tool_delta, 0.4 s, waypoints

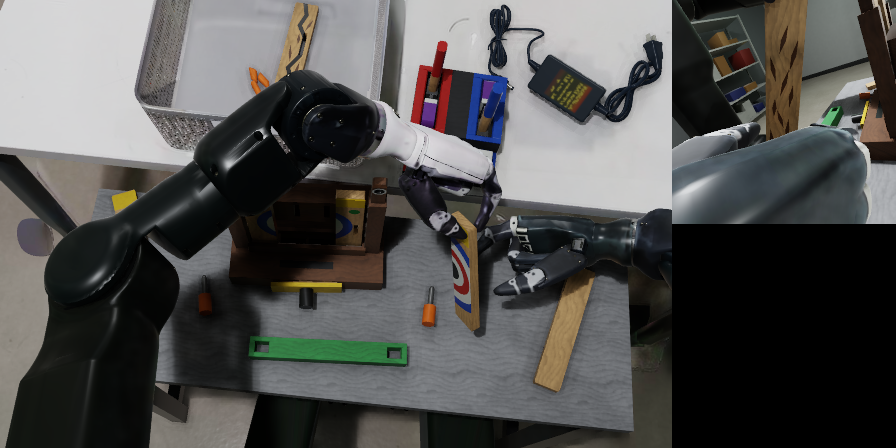R 174 822 250, -87 -9 -48, -47 41 78, 43, tips -29 80 168, -31 143 177, -32 98 117, -51 101 113, -69 103 108. L 140 723 267, 27 75 -60, 87 7 48, 11, tips -12 103 167, -14 136 176, 0 104 118, 20 108 119, 38 109 119. Camera 875, 0 93 36, 100 0 0

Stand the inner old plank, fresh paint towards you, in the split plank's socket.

R503472429475485474508t500501500 L493493476485508481489t500500500r500500500
